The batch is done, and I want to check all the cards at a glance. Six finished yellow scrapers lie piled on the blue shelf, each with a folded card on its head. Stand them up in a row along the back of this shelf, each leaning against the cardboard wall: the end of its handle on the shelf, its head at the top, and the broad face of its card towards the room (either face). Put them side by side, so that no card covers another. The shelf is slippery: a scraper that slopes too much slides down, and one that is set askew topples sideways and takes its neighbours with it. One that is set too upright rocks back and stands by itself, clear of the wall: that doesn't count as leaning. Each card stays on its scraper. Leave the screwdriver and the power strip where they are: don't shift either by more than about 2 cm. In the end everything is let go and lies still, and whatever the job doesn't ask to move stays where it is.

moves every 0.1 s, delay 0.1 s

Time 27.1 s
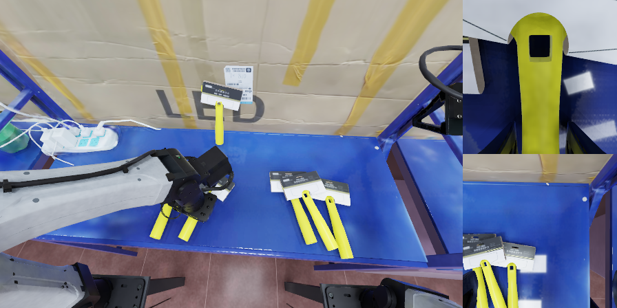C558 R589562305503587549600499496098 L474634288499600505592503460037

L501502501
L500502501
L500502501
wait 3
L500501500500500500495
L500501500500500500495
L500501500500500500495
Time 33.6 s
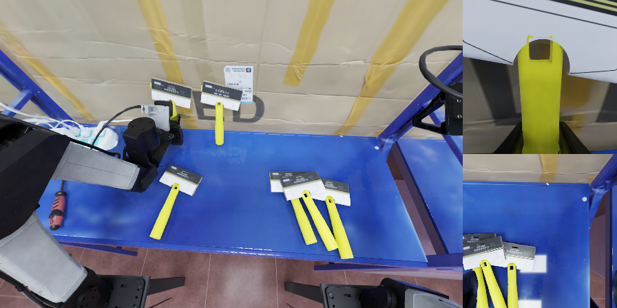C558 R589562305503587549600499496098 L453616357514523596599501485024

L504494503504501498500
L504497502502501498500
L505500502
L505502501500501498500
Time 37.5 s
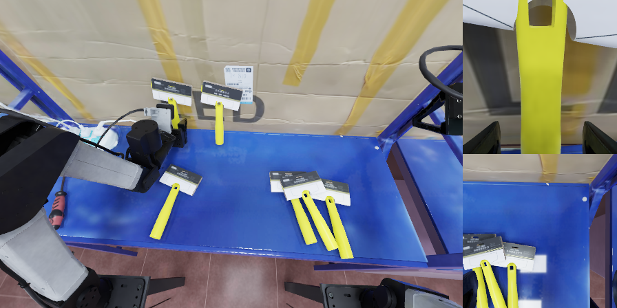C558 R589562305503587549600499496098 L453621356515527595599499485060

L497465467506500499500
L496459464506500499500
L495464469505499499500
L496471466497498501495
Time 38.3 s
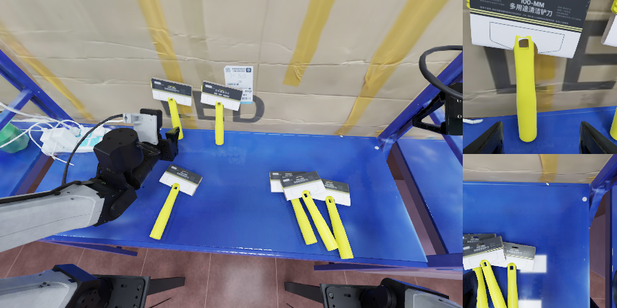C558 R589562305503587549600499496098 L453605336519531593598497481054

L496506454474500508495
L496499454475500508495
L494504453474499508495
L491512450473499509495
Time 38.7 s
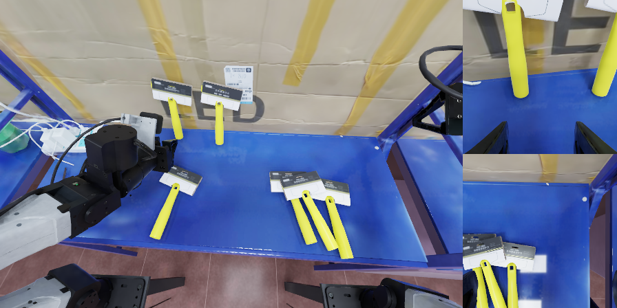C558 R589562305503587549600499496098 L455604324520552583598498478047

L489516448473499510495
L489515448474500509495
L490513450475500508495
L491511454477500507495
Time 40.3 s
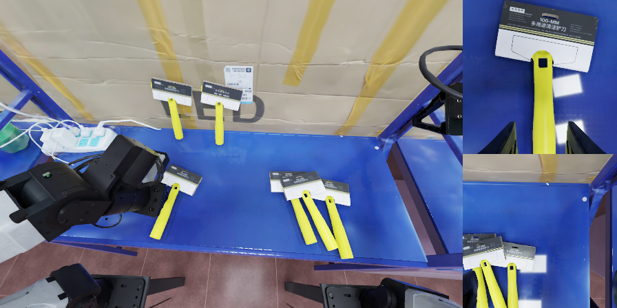C558 R589562305503587549600499496098 L452615292509593536597499476037

L499495497
L499494499
L500494500
L500493501
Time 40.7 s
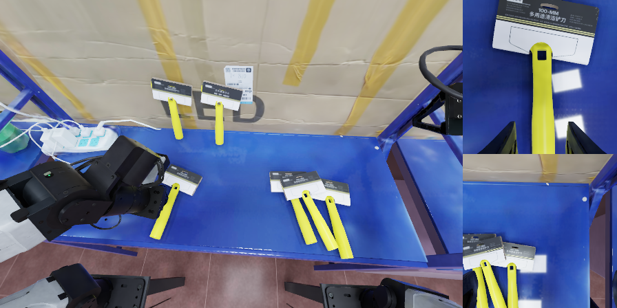C558 R589562305503587549600499496098 L452615291509594533597499475037

L500493501
L500493501
L499494500
L499494500
L499494500
L499494501
L499494501
L500494501
L500494501
L499494501
L499494501
L499494501
L499494501
L499494501
L499494501
L499494501
L499495502
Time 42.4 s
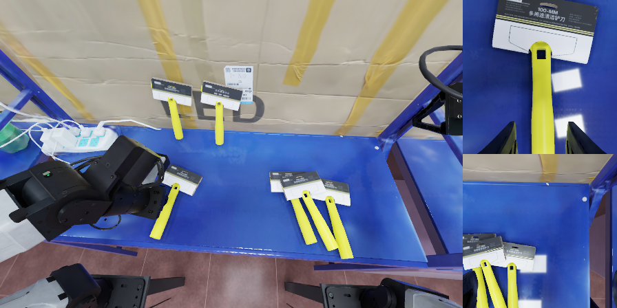C558 R589562305503587549600499496098 L452615291509594532597499475037

L499497501
hold
hold
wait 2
L499508501497500502500
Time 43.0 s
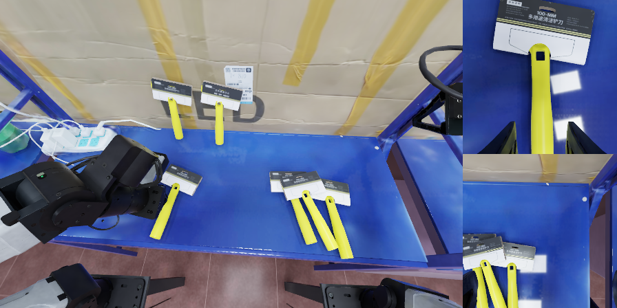C558 R589562305503587549600499496098 L452614291510594534597499475037

L500515501494499502500
L500528501488499503500
L502536501484499503500
L503529501487499502500
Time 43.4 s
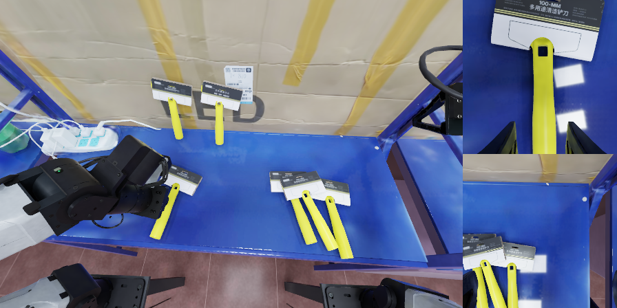C558 R589562305503587549600499496098 L452617291507595530597501475037

L505525501489500500500
L505521502491500499500
L504520503491500499500
L503520501491500499500
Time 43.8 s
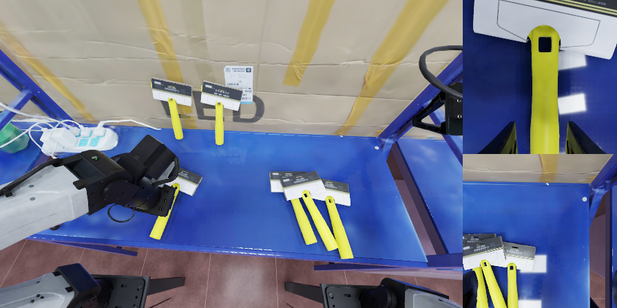C558 R589562305503587549600499496098 L452626291502599516597502477037

L503517500492500499500
L503515500493501499500
L502514499493501499500
L502513499493500499500
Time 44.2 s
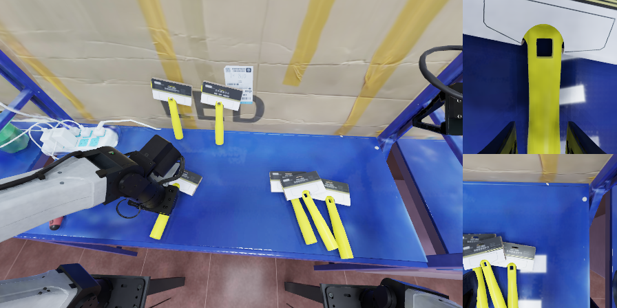C558 R589562305503587549600499496098 L452630292501599510597501477037

L501513499493500499500
L501514498493500499500
L501513498494500499500
L501510497495500499500
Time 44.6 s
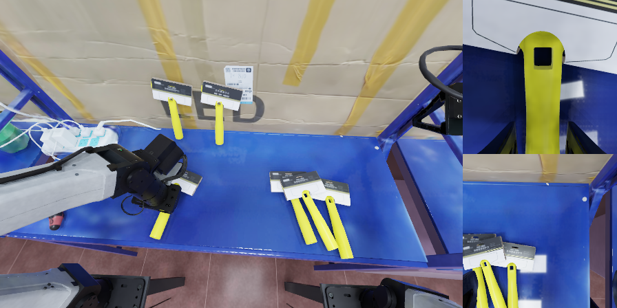C558 R589562305503587549600499496098 L453633292501600507597501477037

L501507498496500499500
L500506498496500499500
L500506498496500499500
L499506497496500499500
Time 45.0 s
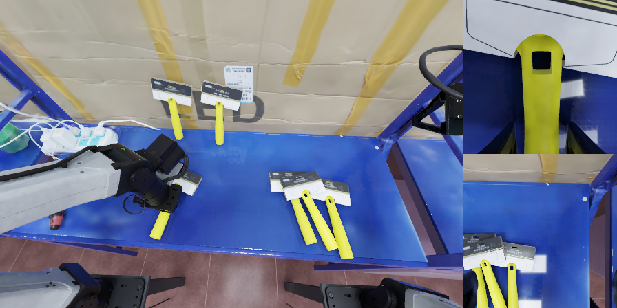C558 R589562305503587549600499496098 L453634293501600506597501477037

L499506496496500499500
L499506496496500499500
L499506496496500500500
L499506496497500500500
L500505497
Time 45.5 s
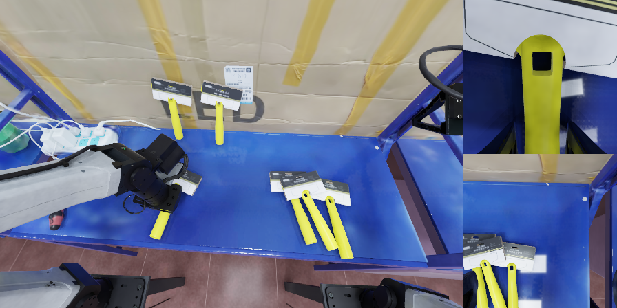C558 R589562305503587549600499496098 L453634293501600505597501477037

L500504497
L500504497
L500504497
L500504496
L500504496
L500504496
L500504497
L500504497
L500504497
L499504497
L499503497
L499503497
L499503497
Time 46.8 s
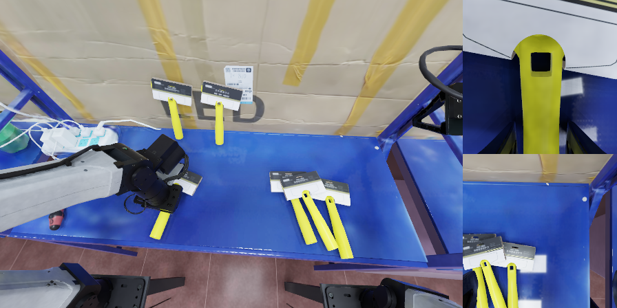C558 R589562305503587549600499496098 L453634293501600504597500477037

L499503497
L499503497
L499503497498500500495
L499502497498500500495
L499502498498500500495
L498501498499500500495
L498501498499500500495
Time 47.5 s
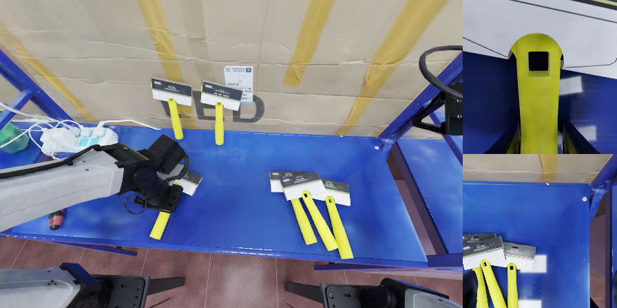C558 R589562305503587549600499496098 L453635292501600503597500476031

L498501499499500500495
L498501499499500500495
L498501499499500500495
L498501498499500500495
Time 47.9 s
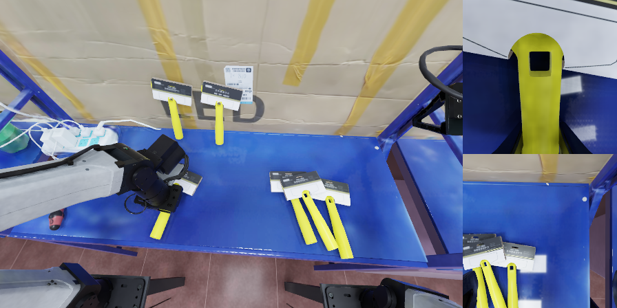C558 R589562305503587549600499496098 L453635292501600503597499476025

L498501498499500500495
L498501498500500500495
L498494497500500501507
L498487497
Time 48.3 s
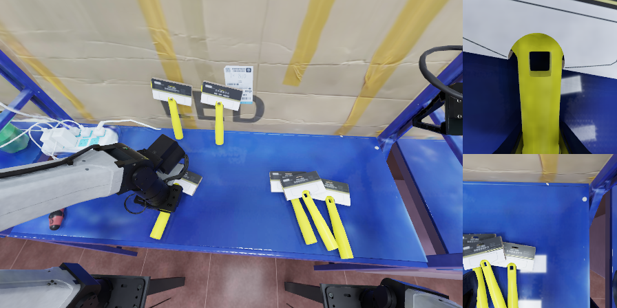C558 R589562305503587549600499496098 L453635292502600503597499476024

L496470495503499500500
L495453494506499499500
L493440496515498497500
L488436497520497497500
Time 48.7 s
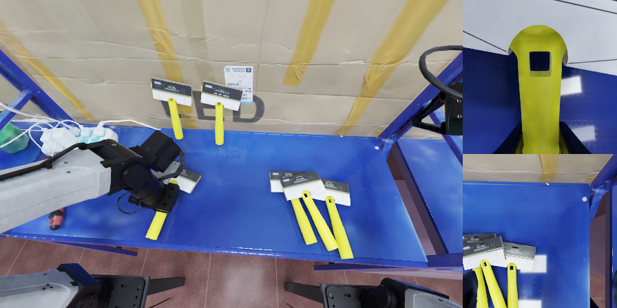C558 R589562305503587549600499496098 L453630291502600504597499476024

L483447499523497499500
L480456504524496499500
L480469513525495500500
L479478519525495500500
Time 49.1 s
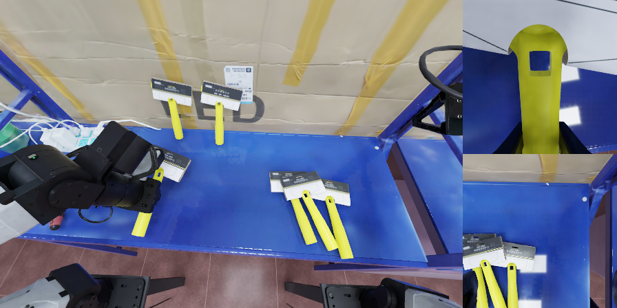C558 R589562305503587549600499496098 L449610291509595529597498477024

L479486526526496499500
L480486533529496498500
L483484537531497497500
L486480540533498497500
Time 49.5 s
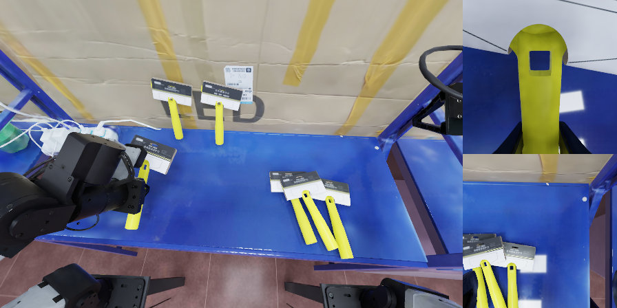C558 R589562305503587549600499496098 L443608295509587549598500481024

L487478541534499496500
L488476541534499496500
L490474539533499496500
L493471538532500496500
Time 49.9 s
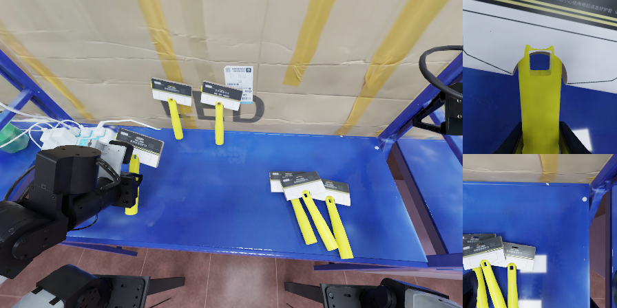C558 R589562305503587549600499496098 L437609302509574566599502485024

L494470536531501495500
L494468534531501495500
L496468532530501495500
L497466530530502496500
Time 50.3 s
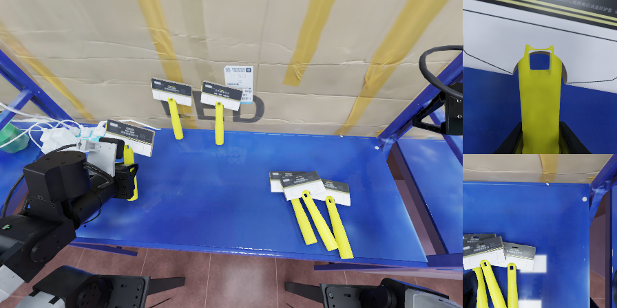C558 R589562305503587549600499496098 L432608311509557582599502488024

L497467529528502496500
L496467528527502496500
L497468528525502497500
L497467527525502497500
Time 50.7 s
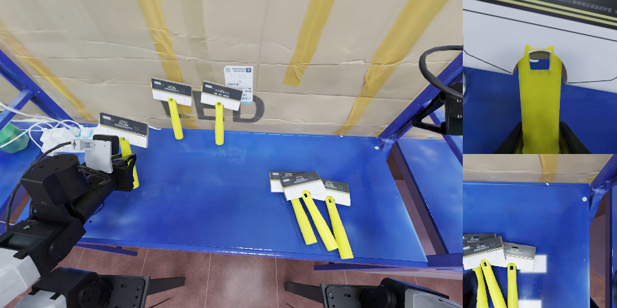C558 R589562305503587549600499496098 L430608317510544590599501489024

L497467528524502497500
L496467527524501497500
L495467530523501498500
L494467531523501498500
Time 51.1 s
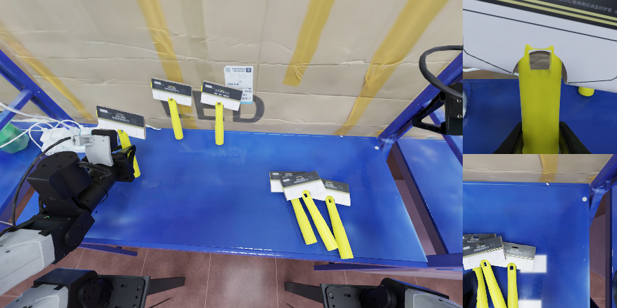C558 R589562305503587549600499496098 L428608324510534594599500489024

L493468535521501499500
L493466540521502499500
L493462546521502499500
L492462549520502500500
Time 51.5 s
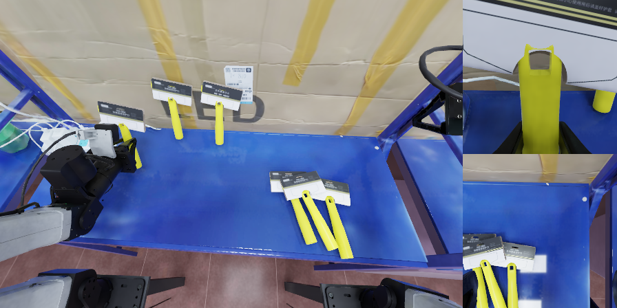C558 R589562305503587549600499496098 L425611332510530595600499490024

L493466547518502500500
L493470546516502500500
L492475544514502500500
L492478542513502501500
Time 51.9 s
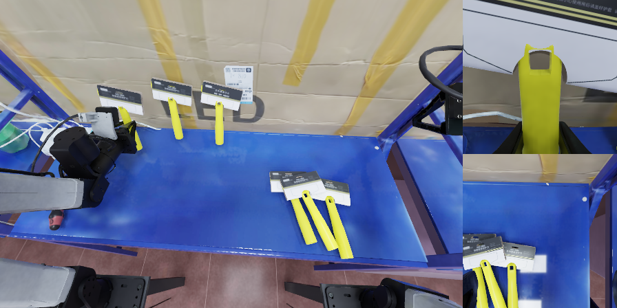C558 R589562305503587549600499496098 L422610346510523597600499490024

L495478530512502501500
L499483522510502501500
L501488518508501501500
L501488515507501501500
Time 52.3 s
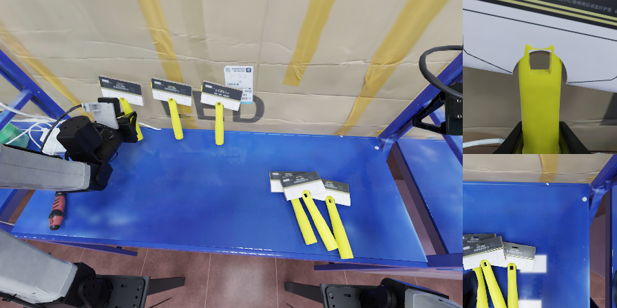C558 R589562305503587549600499496098 L420611357511520597599498490024

L502490513506501501500
L503490510506501501500
L503490509506501501500
L503492508505501501500
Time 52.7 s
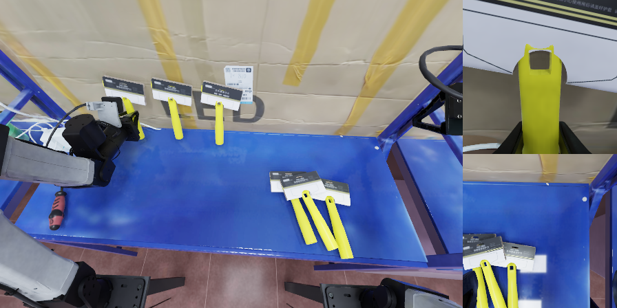C558 R589562305503587549600499496098 L420613359511521597599498489024

L503490508505500501500
L503489508505500501500
L503492507504500501500
L504495505503500502500
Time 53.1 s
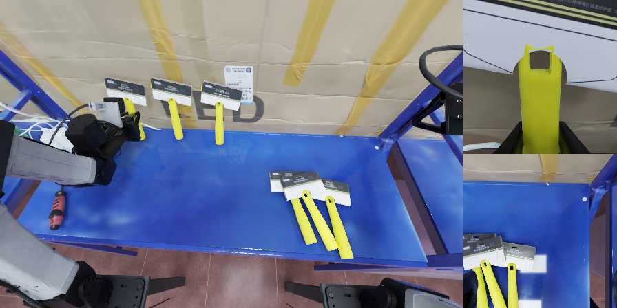C558 R589562305503587549600499496098 L420614360511522597599498489024

L505497505502501502500
L505500504500501501500
L504500504
L504499503
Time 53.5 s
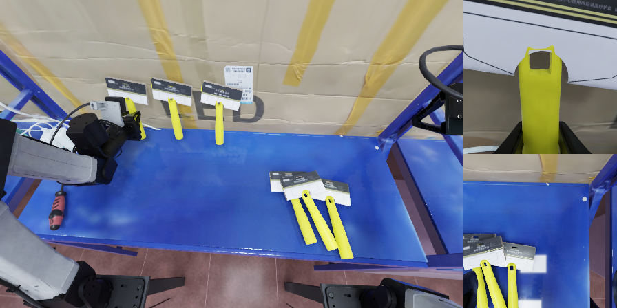C558 R589562305503587549600499496098 L420614361511522597599499489024

L504499503
L503499503
L503499502
L503499502
L503499502
L503500502
L503499502
L503499502
L503499502
L503499502
L504499502
L503499502
L502499502
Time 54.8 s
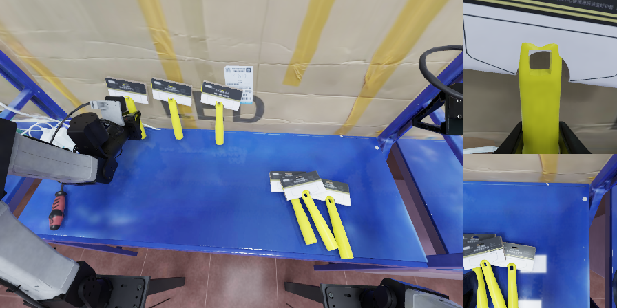C558 R589562305503587549600499496098 L420614361510522597599499489024

L502499502
L502499502
L502499502
L502500502
L502499502
L502499501
L502500501
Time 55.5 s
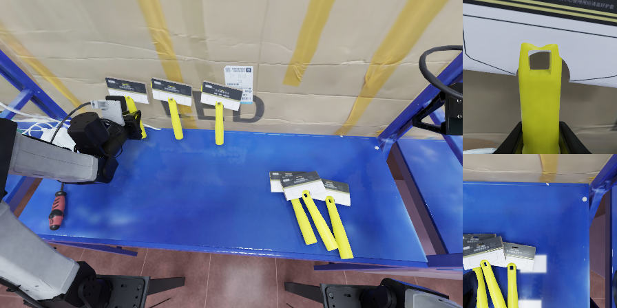C558 R589562305503587549600499496098 L420614362510522597599499489024

L502500500
R493509497499497500493 L502500500501500501537
R486518493498495500493 L502500500501500501537
R479529489497492499483 L500497495501500500521
R475531488498490499487 L498493489
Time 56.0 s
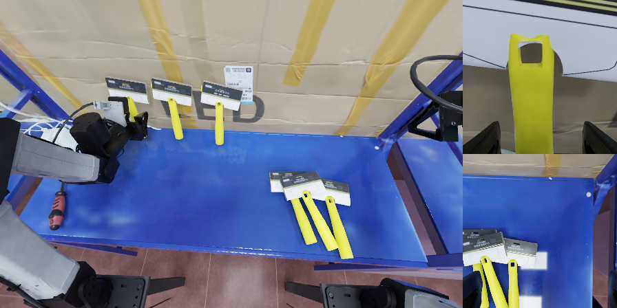C558 R588565304502588547600500497092 L421616362511524597599499488060

R478526491500491498493 L497491485
R479526493500491498486 L495488480503499500500
R478527494500491498486 L495480478505499500500
R477529493500491498493 L495476478506499500500
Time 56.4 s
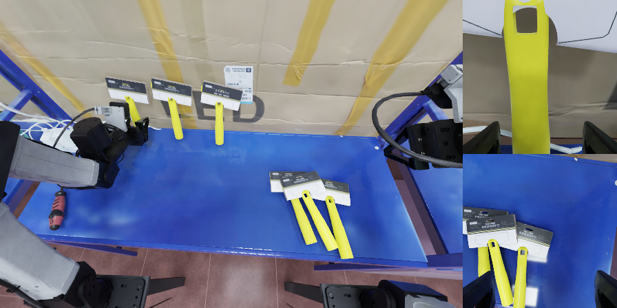C558 R578577299496591542600500510069 L422618357512527596599499488060

R477530492500491498486 L495470474506500501500
R477530492500492498487 L493466470505500501500
R477530493500492499493 L493464467503500500500
R477530493500493499488 L494460470500500500511
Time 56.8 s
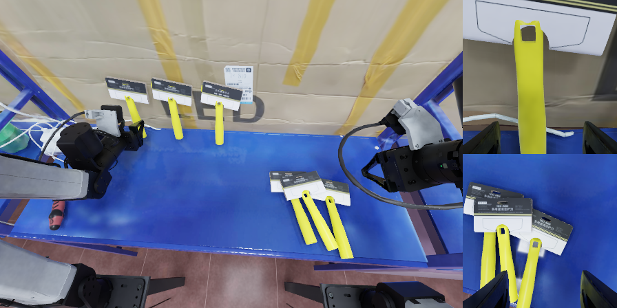C558 R569588295492592538597500522053 L421612350511525596599500489060

R478530494500494499488 L496460473495500500511
R478531493500495499494 L496462475491499500506
R486520497 L496478482491499500500
R487519498502499500494 L495480484489499500511
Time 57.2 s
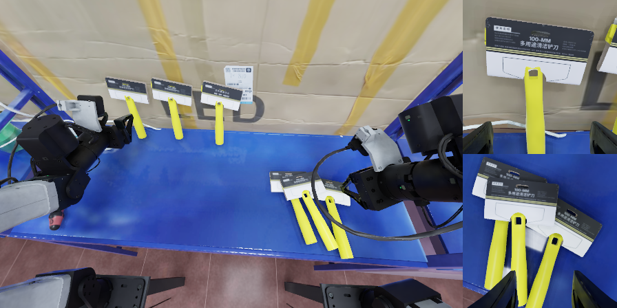C558 R561599291489594533595500532041 L420596343511525596599500489070

R487520499502500500494 L494482482486499500511
R483527495501498500500 L494469479486499501506
R488520497 L496470483492499501500
R491514500 L496473480490499500510
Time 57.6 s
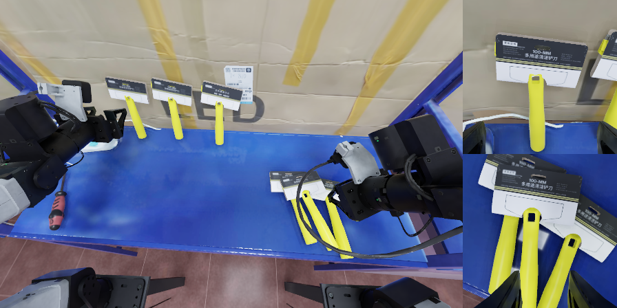C558 R556607289488594531593500536036 L419587339510535593599500489080

R492511502503503500500 L495480476486498500510
R491515499503502500500 L494470474485498500506
R495512499502503500500 L494472479491498501500
R498506501502503500500 L492477472488498501506
